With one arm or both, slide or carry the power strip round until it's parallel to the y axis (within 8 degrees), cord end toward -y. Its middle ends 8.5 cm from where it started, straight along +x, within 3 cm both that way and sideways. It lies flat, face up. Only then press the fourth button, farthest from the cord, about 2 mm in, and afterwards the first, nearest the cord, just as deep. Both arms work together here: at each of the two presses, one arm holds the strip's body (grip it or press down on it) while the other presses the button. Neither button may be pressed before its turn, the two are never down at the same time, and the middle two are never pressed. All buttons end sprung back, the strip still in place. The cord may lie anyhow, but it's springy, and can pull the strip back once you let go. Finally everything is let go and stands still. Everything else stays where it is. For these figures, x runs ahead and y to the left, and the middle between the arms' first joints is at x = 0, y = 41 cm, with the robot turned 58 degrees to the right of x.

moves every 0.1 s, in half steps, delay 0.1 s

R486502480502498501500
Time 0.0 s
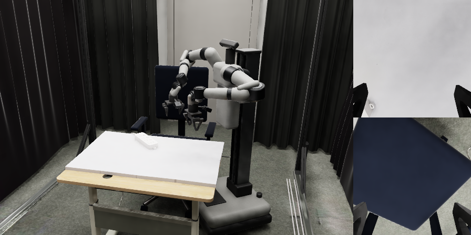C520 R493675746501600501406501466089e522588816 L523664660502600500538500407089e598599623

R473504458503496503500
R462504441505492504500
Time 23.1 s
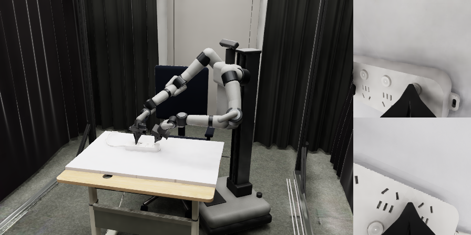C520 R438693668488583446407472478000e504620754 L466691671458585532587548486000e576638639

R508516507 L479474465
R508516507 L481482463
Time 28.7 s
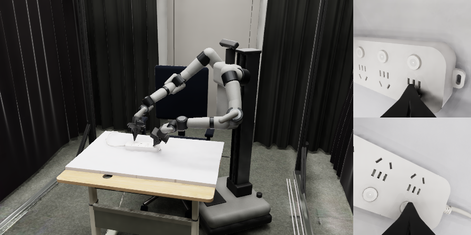C520 R435691675489584447406474478000e502618759 L465693664454583531584552486000e577638639

R500500500 L504508499
L504508501
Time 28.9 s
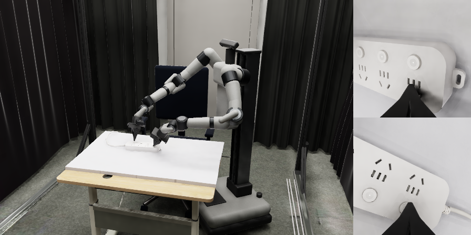C520 R435691675489584447406474478000e502618759 L465693664454583531584552486000e577638639

L504508499
L504508499
R501504503 L504508499
R501506504 L504508499
R501508504 L504508499
R501508503 L504508499
R500510500 L504508499
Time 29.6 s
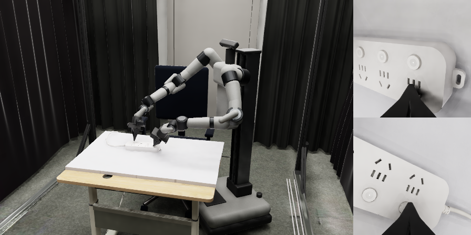C520 R435691675489584447406474478000e502618759 L465693664454583531584552486000e577638639

R499514502 L504508499
R500512500 L504508499
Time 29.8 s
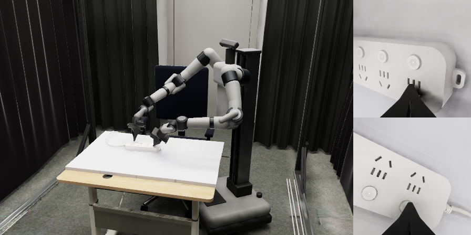C520 R435692676489584447406474478000e503619758 L465693664454583531584552486000e577638639

R501508498 L504508499
R503508499 L504508501
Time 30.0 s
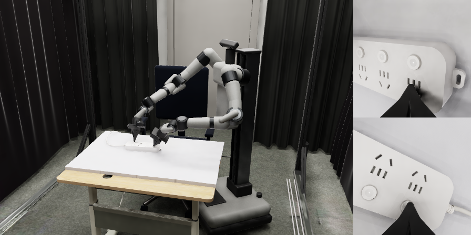C520 R435693676489584447406474478000e503619758 L465693664454583531584552486000e577638639

R506512502 L504508499
R507514505 L504508499
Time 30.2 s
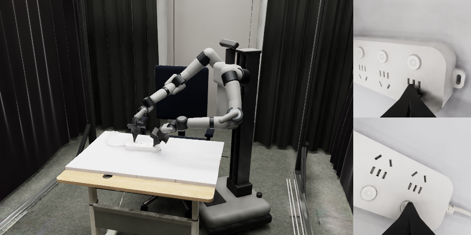C520 R435693676489584447406474478000e503619758 L465693664454583531584552486000e577638639

R507514505 L504508501
R509518505 L504508499
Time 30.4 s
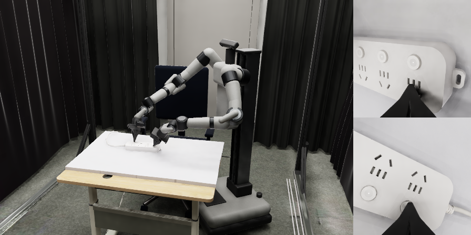C520 R435693676489584447406474478000e503619758 L465693664454583531584552486000e577638639

R509518505 L504508499
R509516503 L504508501
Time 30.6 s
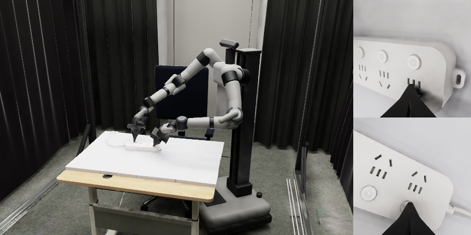C520 R435693676489584447406473478000e503619759 L465693664454583531584552486000e577638639

R509516503 L504508499
R509516503 L504508499
R509516503 L504508499
R509514503 L504508499
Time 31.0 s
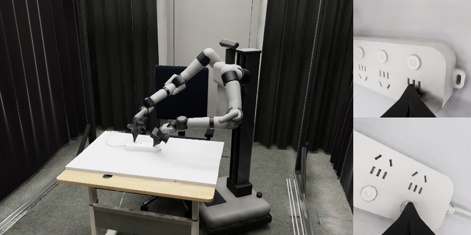C520 R435693676488584447406473478000e503620759 L465693664454583531584552486000e577638639

R508512503 L504508499
R507512505 L504508499
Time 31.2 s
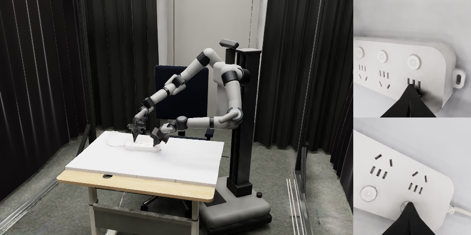C520 R435693676488584446406473478000e503620759 L465693664454583531584552486000e577638639

R506512502 L504508501
R505512504 L504508499
R505512504 L504508499
R504512506 L504508499
R505512504 L504508499
R505512504 L504508501
R504512506 L504508499
R504512506 L504508499
R503500503 L504508501
R500490500 L504508501
R498480495 L504508499
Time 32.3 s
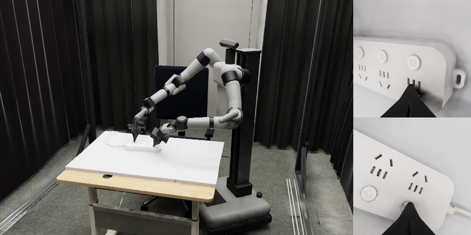C520 R435693676488584446407472478000e503620759 L465693664454583531584552486000e577638639

R498474495 L504508499
R497472497 L504508501
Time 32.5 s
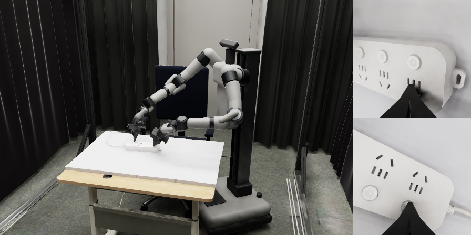C520 R435693676489584447406473477000e503619759 L465693664454583531584552486000e577638639

R494468498 L500498500
R491464501 L496486501
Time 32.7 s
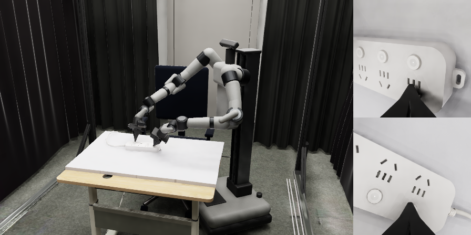C520 R436692675490584447406474477000e503619760 L465693664454583531584552486000e577638639

R490464498 L494480500
R493462502 L491474501
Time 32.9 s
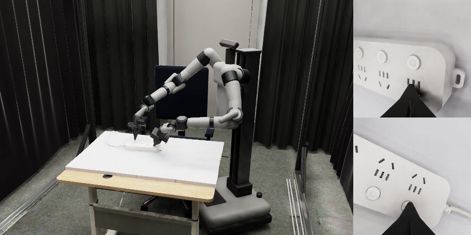C520 R436689676489584447406474477000e502618761 L465693664455584531585551486000e577638639

R495460509 L490466498
R494458511 L488462498
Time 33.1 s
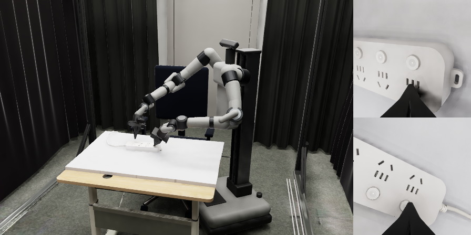C520 R436687676490584447406474477000e502617762 L466693664457585531586549486000e577638639

R495464515500502500540 L486456497
R498468518500502500540 L487448495
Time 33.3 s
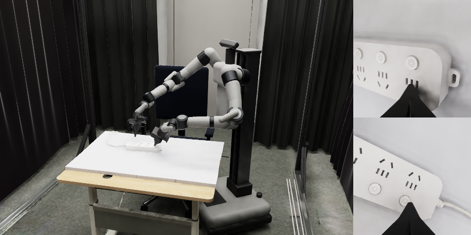C520 R436684677489584447406474477005e501616764 L467692665457585532586548486000e577637638

R499472519500502500540 L488444493498498506500
R494474517499502502540 L486448493498498506500
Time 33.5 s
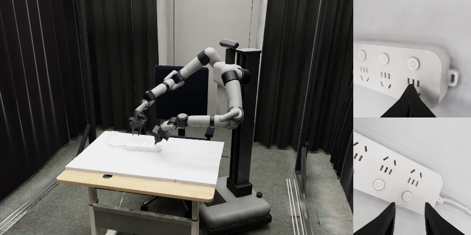C520 R437683679490584447406475477043e501615767 L467689665458585532587548486000e578636637

R491476512499502502540 L486456491500498506540
R494478506499502502531 L487458489500498506540
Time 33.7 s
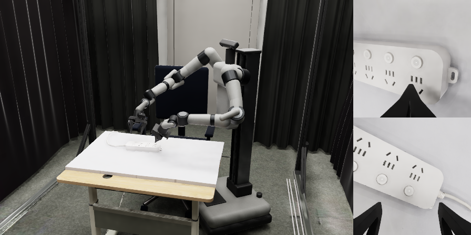C520 R437682680490584447406475477067e501614769 L468688665458585532587548486005e578636637

R494478504499502502514 L489460490498498506540
R493478502 L488462491498500506540
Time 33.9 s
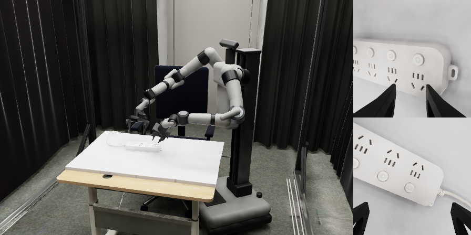C520 R438681681490584447406475477089e501614770 L468686665458585531587548486044e579635636

R492480504 L488462491500500506540
R492480504 L489462490500498506531
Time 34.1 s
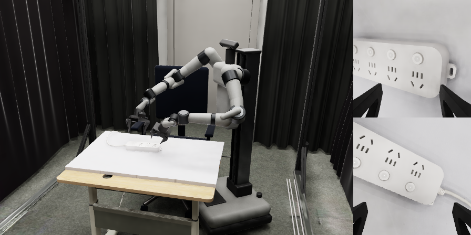C520 R438681682490584447406475477089e501613771 L468685664458585532587548487075e579634635

R493480502 L488462491498498506515
R493480502 L488466493498500506505
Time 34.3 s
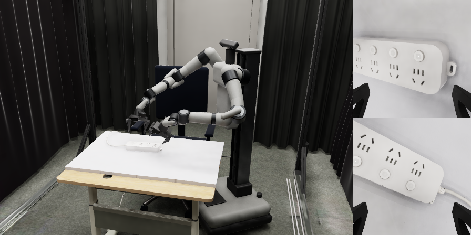C520 R438680682490585448406475477089e501613771 L469684664458585531587548487089e580634635

R493480502 L488466493500500506500
R493482502 L488466493500500506500
